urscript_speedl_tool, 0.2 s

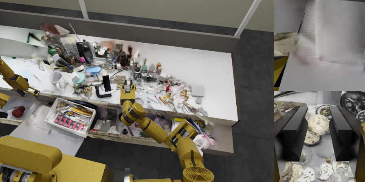R -53 1041 668, -2 48 88, 100 -1 3, 22. L -633 1033 555, 0 100 1, 97 0 -22, 91. Camera 1099, 0 87 50, 100 0 0

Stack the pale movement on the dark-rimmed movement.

speedl(in_tool([0.026, -0.006, -0.006, -0.54, 0.10, 0.34]), a=5) # right
rq_move(214) # right
speedl(in_tool([0.000, 0.000, 0.000, 0.00, 0.00, 0.00]), a=5) # left
rq_move(0) # left
